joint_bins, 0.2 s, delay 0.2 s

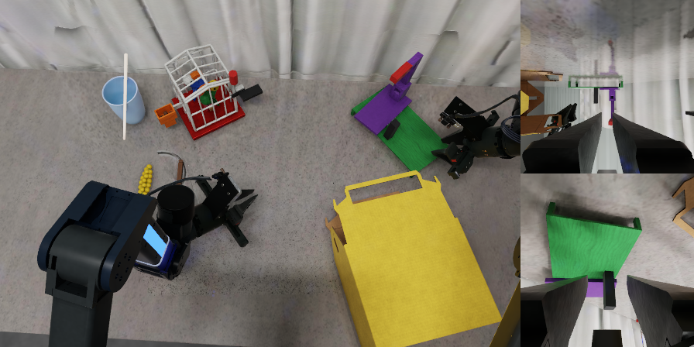R joints -21 149 120 -49 -32 -68, 526 -364 101, 33 44 -83, -77 64 4, 37. L joints -14 141 51 65 36 18, 424 36 74, 54 -76 -37, 81 58 0, 12. Camera 138 -3 873, 39 2 -92, 2 -100 -2

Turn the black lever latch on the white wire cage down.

137 126 122 145 131 148 114 133 129 134 124 121 125 39
